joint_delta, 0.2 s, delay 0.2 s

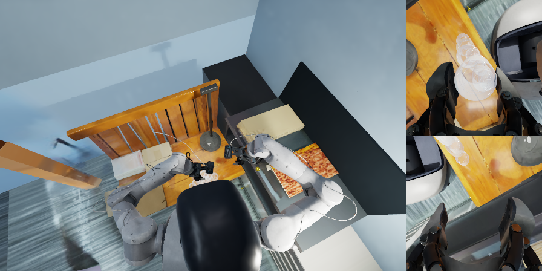R joints -6 -24 2 -112 -4 -34 68, 377 -178 343, 6 42 -91, 99 -15 0, 75. L joints 55 -56 -33 -111 35 -40 -65, 303 4 273, -8 -57 -82, -99 14 0, 51. Camera 57 11 1359, 42 -1 -91, -4 -100 -1

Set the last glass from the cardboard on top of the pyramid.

R500500500500500500500501 L517493506520535487524460
